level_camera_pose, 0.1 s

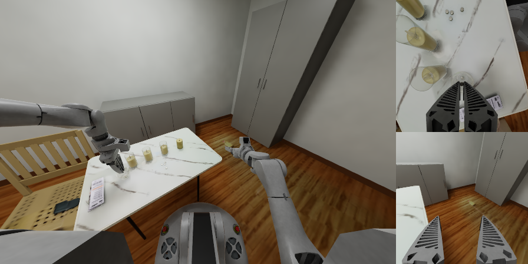R 265 529 605, 2 51 86, 100 -2 -1, 119. L -444 541 417, 0 100 1, 26 1 -97, 9. Base. Camera 601, 0 55 84, 100 0 0
R566632401502551586600498499119 L389635354500600501526501403009 B500500500

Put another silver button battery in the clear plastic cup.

R566632401502551586600497499119 L389640354500600501526501403000
